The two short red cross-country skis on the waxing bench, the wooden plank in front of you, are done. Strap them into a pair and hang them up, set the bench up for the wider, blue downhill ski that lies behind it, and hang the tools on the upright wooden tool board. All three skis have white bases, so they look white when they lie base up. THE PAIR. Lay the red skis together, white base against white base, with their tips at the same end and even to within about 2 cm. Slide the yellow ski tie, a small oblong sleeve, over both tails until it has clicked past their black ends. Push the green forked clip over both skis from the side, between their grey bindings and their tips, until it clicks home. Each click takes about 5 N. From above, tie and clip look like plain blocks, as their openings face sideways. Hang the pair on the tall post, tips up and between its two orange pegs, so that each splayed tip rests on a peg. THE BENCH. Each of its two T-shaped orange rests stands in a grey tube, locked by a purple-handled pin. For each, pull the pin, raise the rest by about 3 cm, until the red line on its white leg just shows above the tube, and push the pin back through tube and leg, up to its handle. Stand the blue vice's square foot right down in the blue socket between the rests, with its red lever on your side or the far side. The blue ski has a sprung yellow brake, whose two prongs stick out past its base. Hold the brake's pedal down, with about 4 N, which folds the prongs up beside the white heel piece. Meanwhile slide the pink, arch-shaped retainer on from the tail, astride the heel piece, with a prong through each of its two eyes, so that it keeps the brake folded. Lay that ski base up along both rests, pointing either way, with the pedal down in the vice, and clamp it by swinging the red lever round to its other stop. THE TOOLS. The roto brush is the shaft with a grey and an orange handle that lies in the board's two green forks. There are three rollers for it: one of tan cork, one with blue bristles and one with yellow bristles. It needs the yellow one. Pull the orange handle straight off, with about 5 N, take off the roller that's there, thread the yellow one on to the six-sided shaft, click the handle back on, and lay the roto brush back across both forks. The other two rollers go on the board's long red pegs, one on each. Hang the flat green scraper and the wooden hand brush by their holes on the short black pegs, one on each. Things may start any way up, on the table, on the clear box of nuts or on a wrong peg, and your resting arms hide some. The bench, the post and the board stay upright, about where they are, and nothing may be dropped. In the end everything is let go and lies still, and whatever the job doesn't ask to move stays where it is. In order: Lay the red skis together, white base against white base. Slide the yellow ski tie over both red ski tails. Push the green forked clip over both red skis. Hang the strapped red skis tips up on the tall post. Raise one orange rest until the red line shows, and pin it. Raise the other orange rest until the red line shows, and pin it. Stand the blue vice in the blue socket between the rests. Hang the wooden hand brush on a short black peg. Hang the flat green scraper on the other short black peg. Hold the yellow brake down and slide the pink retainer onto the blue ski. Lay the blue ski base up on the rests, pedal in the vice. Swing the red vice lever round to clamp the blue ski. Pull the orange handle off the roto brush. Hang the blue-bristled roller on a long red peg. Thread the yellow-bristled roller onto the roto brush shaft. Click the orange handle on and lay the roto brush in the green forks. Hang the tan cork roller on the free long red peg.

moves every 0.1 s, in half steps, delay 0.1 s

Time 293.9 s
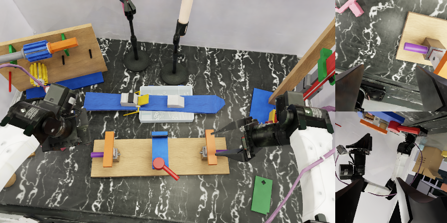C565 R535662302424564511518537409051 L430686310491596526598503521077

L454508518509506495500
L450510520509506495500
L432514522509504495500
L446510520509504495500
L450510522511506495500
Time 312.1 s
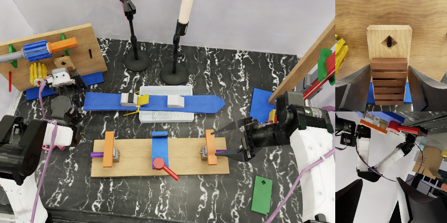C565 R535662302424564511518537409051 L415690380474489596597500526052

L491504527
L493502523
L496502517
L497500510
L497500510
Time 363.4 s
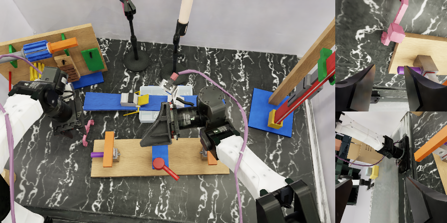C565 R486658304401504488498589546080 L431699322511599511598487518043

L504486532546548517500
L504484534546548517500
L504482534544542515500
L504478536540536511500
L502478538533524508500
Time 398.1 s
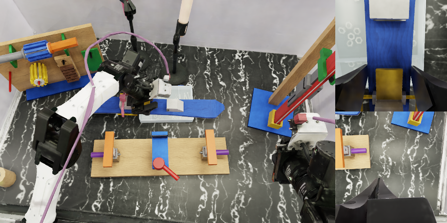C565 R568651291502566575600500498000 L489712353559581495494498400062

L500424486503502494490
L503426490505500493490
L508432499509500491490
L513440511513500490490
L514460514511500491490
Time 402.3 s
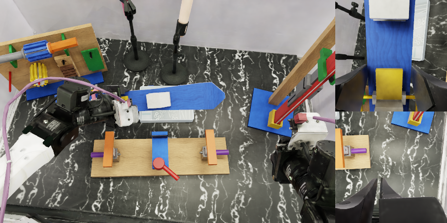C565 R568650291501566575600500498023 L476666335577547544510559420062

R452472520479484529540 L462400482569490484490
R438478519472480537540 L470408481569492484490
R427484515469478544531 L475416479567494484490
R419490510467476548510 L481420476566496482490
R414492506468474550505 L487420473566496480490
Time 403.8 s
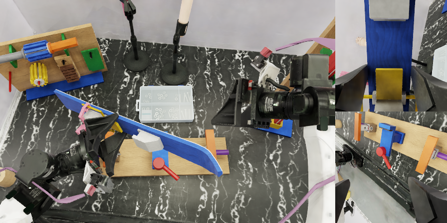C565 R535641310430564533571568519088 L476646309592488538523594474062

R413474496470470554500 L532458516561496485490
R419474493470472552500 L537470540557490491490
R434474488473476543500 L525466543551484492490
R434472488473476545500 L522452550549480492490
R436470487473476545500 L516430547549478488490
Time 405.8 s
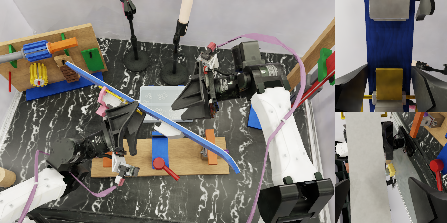C565 R508642317405530499530595509088 L488643319591473532524596512062

R489474471499494508500 L502506500
R489474471499494508500 L502506500
R491476473499494508500 L502506500
R494482481499496506500 L502506500
R497492490 L502506500
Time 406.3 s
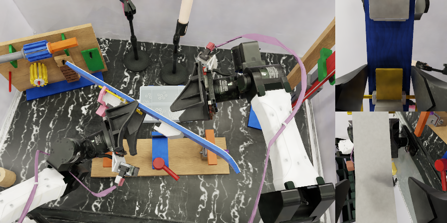C565 R507639315404527498527596510088 L488643319591473532524596512062

L502506500
R500506500 L502506500
R500504502 L502506500
L502504500
hold
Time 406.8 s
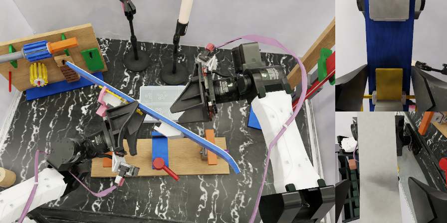C565 R507638313403526497525596509088 L488643319591474532523597512062

hold
hold
hold
hold
R492504501
R482506500502500502500
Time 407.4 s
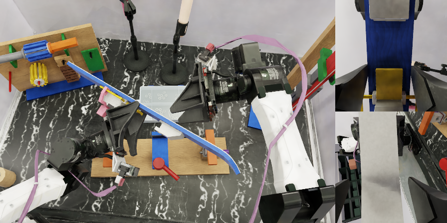C565 R507638313403526497525596509088 L488643319591475531523597511062

R466512500
R458510499
R464500502508500501500
R471496507510502501500
R477498511508504499500
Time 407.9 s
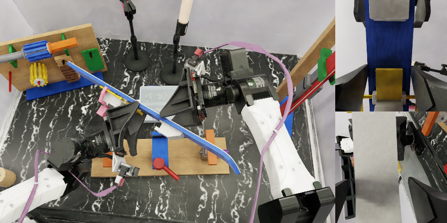C565 R500641312403524494523597508088 L488643319591475531523597511062

R479504511506506497500
R479506509506506497500
R481504508506506497500
R483504510506506497500
R483502510508506497500
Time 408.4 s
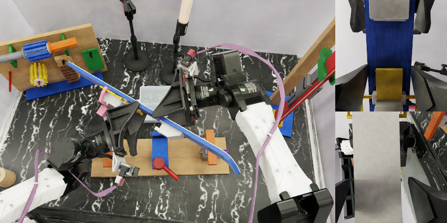C565 R496641312403523494522597508088 L488643319591475531523597511062

R483504510505506495500
R489502507505506495500
R495500509505506495500
R499502510506506497500
R501502508506506497500
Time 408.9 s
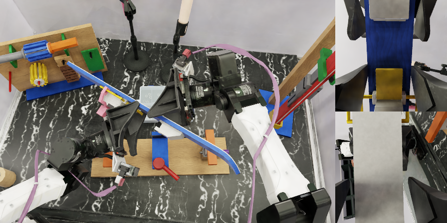C565 R494641312403523494522597509088 L488643319591475531523597511062

R501502508506506497500
R503500508505506495500
R503498506506504497500
R503500506
R500500504
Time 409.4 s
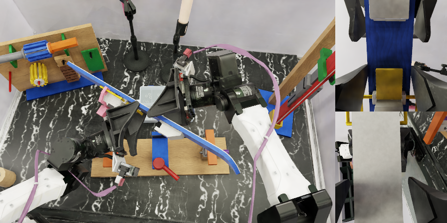C565 R494642313403524496524597509088 L488643319591475531523597511062

hold
hold
hold
hold
R502498500502500500460
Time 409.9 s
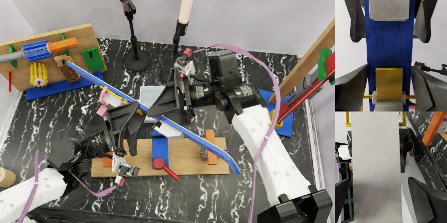C565 R494642313403524497524597510088 L488643319591475531523597511062

R502498500502500500460
R502498500502500500460
R502500500502500500460
R502498500502500500460
R502498500502500500460
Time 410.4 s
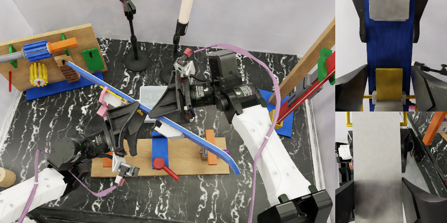C565 R494642313403524497524597510062 L488644319592475531523597511062

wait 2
R500500500
hold
L500500500500500500524
L500500500500500500524
L500500500500500500523
R500494498 L500512500
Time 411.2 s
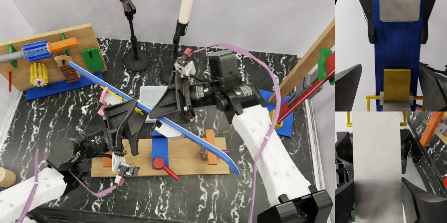C565 R494643313403526498525596512062 L488642319591473531524596513084

R500492498 L502514500
R500492498 L502514500
R500492498 L502514500
R500492498 L500514500
R500492498 L500514500
R500492498 L494516497
R500492498 L487518493
R500492498 L466524486
R500494498 L447532480
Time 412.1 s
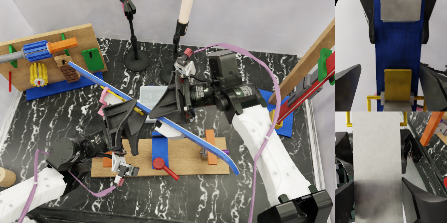C565 R494642313403525497525596511062 L488641318591473531524596513086

R502494498504498502490 L436538473490498501500
R506494497512498499490 L438538469486496498500
R512496499522496497490 L462542468469492494500
R518496500534494496490 L481552478455488491500
R527510511543494491490 L489558491441480491500
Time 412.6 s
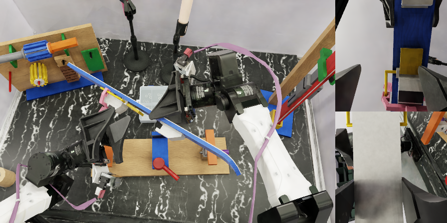C565 R494642312403526497525596513062 L476638312588466533530594517086

R535528520547494488490 L490572501431476492500
R538550530546492482490 L478586515425470495500
R536572536544492479490 L468596522421466497500
R531586539541490473490 L461604527419466499500
R528594537539488471490 L459608527420466501500
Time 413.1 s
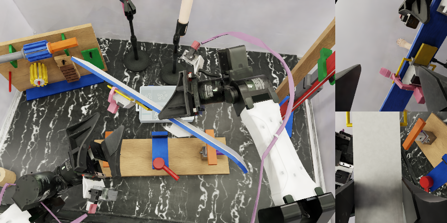C565 R500644315406533502531587539062 L472632305578460548545589500086

R524586531539486471490 L453604528424466501500
R521576528541484473490 L451596526425466499500
R519564524541482475490 L446580524429468498500
R515556524542480477490 L444568521431468494500
R511550525542480477490 L444564517433470494500
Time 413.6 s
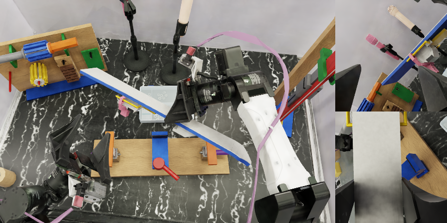C565 R504656320412547505541570559062 L461635305564471572557580481086

R507548523542480479490 L446568516433472494500
R503542522542480479490 L450572516433474496500
R496538519542478481490 L450578516433474496500
R492532517544476481490 L449578514433474494500
R490526519544476483490 L447576514433474494500
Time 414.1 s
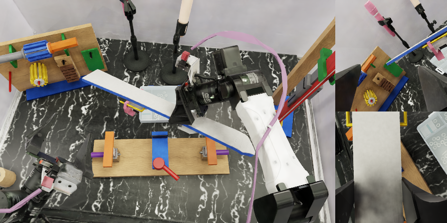C565 R507661323418556509542550576062 L449634306549485586571564470086

R490520521548476484490 L451574512435476492500
R491514523550476484490 L455576509433478492500
R491508523553476486490 L461584507431480492500
R490504521553476486490 L464588504431482492500
R490496517555476488490 L468590502430486490500
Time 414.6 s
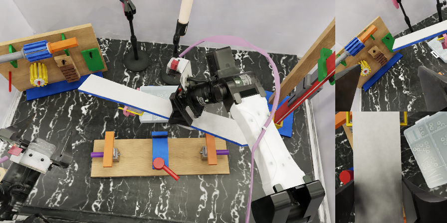C565 R506665326422561512536528589062 L437635307533504594584544469086

R490488517555476490490 L471588497430486490500
R489484511557474491490 L473586493430486488500
R491484509557472491490 L477584491430488486500
R494496487552466494490 L476584487430486484500
R496506468544464495490 L474582485429486482500
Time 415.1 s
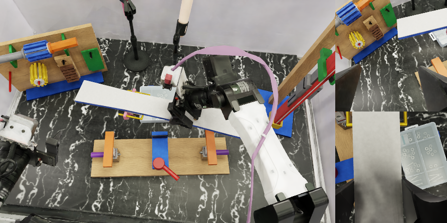C565 R506666326424563516524505597062 L428640309521528594592526472086

R499514444528464497490 L482576482433488482500
R498516428514466500490 L484572480438490483500
R495514424505468505490 L489568479444492484500
R492524418495472509490 L491564477448492486500
R491530421489476509490 L493558479454494487500
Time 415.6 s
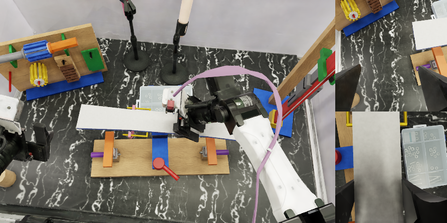C565 R509669317424564510510496599062 L422645308514549586597510478086

R490528435491480509490 L498550480460496489500
R487530455495484509490 L502546482469498492500
R484530470499486508490 L506540483475502495500
R484530480501488510490 L508536485477502497500
R482526486503490510490 L507536487479502496500
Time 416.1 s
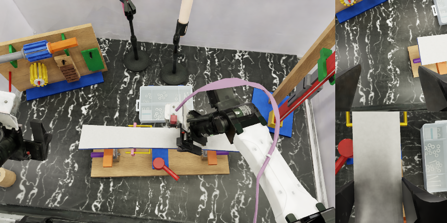C565 R510676308424565502505503600062 L420647307514557581598504481086

R481516490505490511490 L505534487479502496500
R479512492507490511490 L505530489482502498500
R481510490505490511490 L503522492486502500500
R481512490505490511490 L501512494492500499500
R480512488505490509490
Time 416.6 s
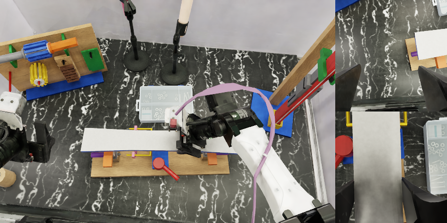C565 R510681308424565502505503600062 L421652306515564575598501480086

R480512488505490509490
R480506488505490509490 L500494502
R482502488503490510490 L498494502
R482498488503490510490 L498496502
R482498488503490510490
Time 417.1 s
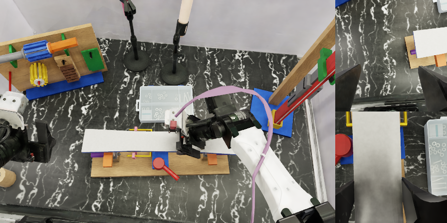C565 R510683308424565502505503600062 L421653306515566574598500480086

R482498488503490510490
R482498488503490510490
R482498488503490508490
R487496489503492506490
R493494495502496504490
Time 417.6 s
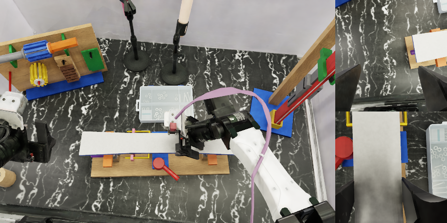C565 R508683307422563500501502600062 L421652306515566574598500480086

R498496498
hold
hold
hold
hold
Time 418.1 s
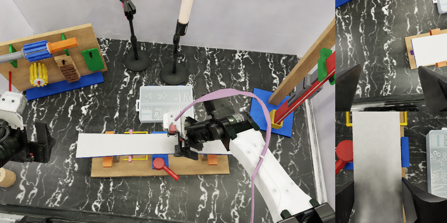C565 R507683307421561499500501600062 L421652306515565574598500480086

hold
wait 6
R502508500
R502514500496500498490
R502520500
R502522502
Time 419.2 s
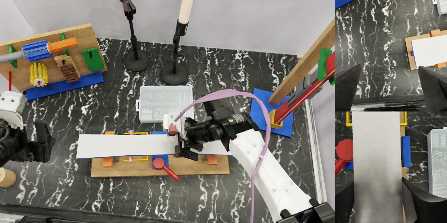C565 R508683306421561499500501600062 L421652306515565574598500480086

R502526502
R500526502
R501518506
R499514508
R499510508
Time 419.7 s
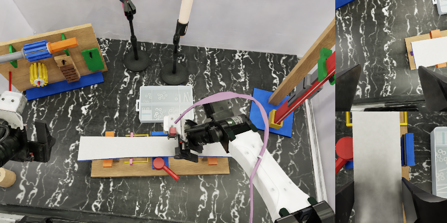C565 R508686306421561498500502600062 L421652306515565574598500480086

R501510506
R500512504
R500512504
R500512504
R500512504
R500512502
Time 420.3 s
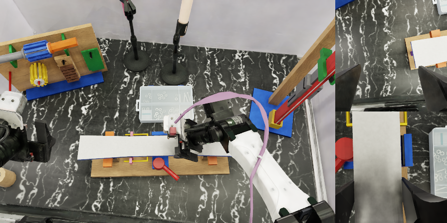C565 R508686306421561499500501600062 L421652306515565574598500480086

R500508502
R502504502
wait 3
R500504500498500500490
R502510500
R502516500
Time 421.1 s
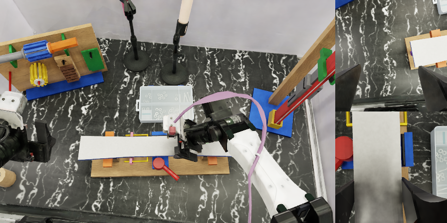C565 R508687306421562498500503600062 L421652306515565574598500480086

R500520500
R500518500
R500516502
R502518500
R502518500
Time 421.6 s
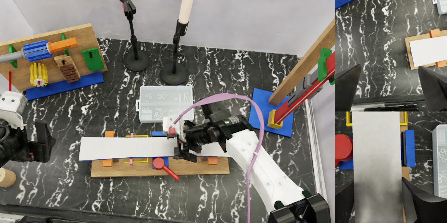C565 R507690307421561498499503600062 L421652306515565574598500480086

R504516498
R504516498
R504516498
R504516498
R504516498
